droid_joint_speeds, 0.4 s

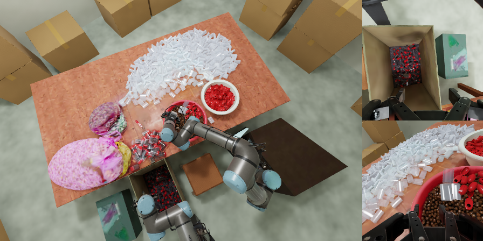R joints 106 -51 79 -144 -127 -107, 776 -122 160, 49 -49 -72, -85 -47 -25, 45. L joints 73 -101 117 -107 -78 6, 438 370 217, 8 19 -98, 37 91 21, 88. Camera 419 96 1349, 22 -19 -96, -66 -75 0

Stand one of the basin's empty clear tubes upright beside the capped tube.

[-0.01, 0.07, 0.12, -0.25, -0.25, -0.12, 0.48, 0.00, 0.00, 0.00, 0.00, 0.00, 0.00, 0.00]
